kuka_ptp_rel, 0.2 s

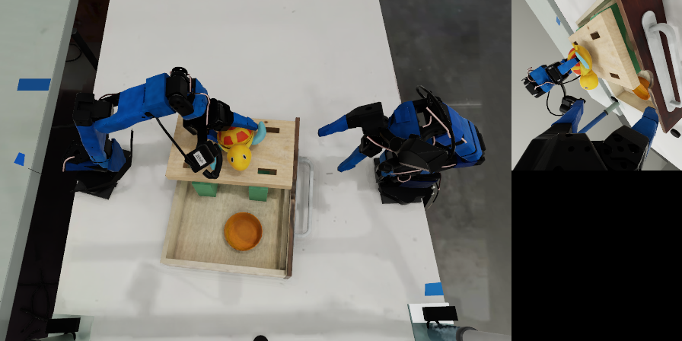R joints 2 -75 39 62 153, -9 -137 188, -2 90 -43, -48 -39 -79, 67. L joints -20 15 -33 89 4, 29 37 129, 4 -34 -94, -13 93 -34, 64. Camera -252 -31 635, 39 2 -92, 4 -100 -1

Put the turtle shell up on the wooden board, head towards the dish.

R: GRIP(68.2)
L: PTP_REL {A1 0.03, A2 0.63, A3 -1.09, A4 0.46, A5 0.01}
L: GRIP(45.3)
